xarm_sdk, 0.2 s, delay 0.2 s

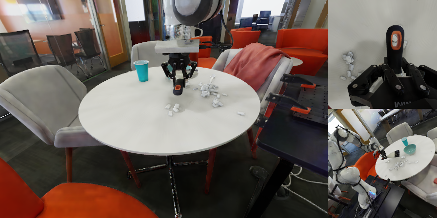R 523 172 107, -2 -2 -100, 87 49 -2, 37. Camera 175 616 347, 60 -59 -54, -73 -68 -6
arm.set_servo_cartesian([523.1, 171.6, 107.1, -178.6, 0.2, 119.1])
arm.set_gripper_position(354)

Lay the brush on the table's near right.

arm.set_servo_cartesian([499.9, 117.0, 109.8, -180.5, -0.2, 120.8])
arm.set_gripper_position(4)
